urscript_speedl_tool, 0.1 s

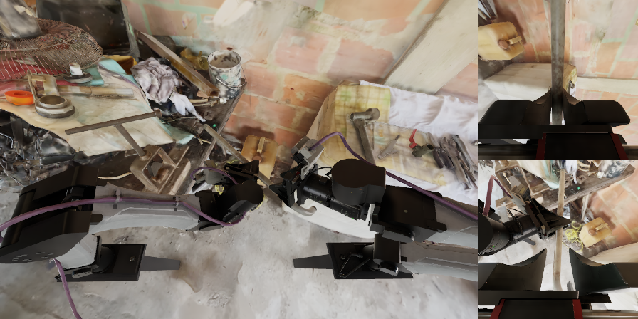R 108 437 201, -69 41 60, 68 8 73, 49. L 48 490 281, 17 24 96, 21 -96 20, 19. Camera 567, 0 85 52, 100 0 0

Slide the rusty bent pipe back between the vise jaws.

speedl(in_tool([-0.090, 0.002, 0.050, -0.06, -0.02, 0.03]), a=5) # right
rq_move(109) # right
speedl(in_tool([0.000, 0.000, 0.000, 0.00, 0.00, 0.00]), a=5) # left
rq_move(255) # left
